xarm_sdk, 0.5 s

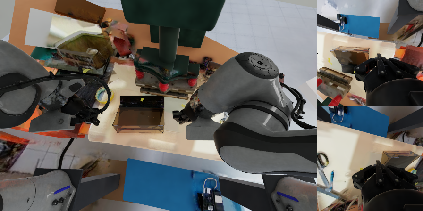R 265 -36 102, 0 24 -97, -5 97 24, 0. L 253 311 104, -14 -25 -96, -4 97 -24, 0. Camera 104 48 605, 42 2 -91, 2 -100 -1
right.set_servo_cartesian([265.1, -35.9, 102.1, 166.1, 0.8, -177.5])
right.set_gripper_position(0)
left.set_servo_cartesian([253.0, 311.4, 104.0, -165.7, -8.3, -179.8])
left.set_gripper_position(0)

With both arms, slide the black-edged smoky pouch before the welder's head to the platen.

right.set_servo_cartesian([268.5, -16.5, 94.3, 165.2, 0.0, -178.1])
right.set_gripper_position(3)
left.set_servo_cartesian([257.5, 304.1, 96.1, -164.7, -9.2, -180.5])
left.set_gripper_position(2)
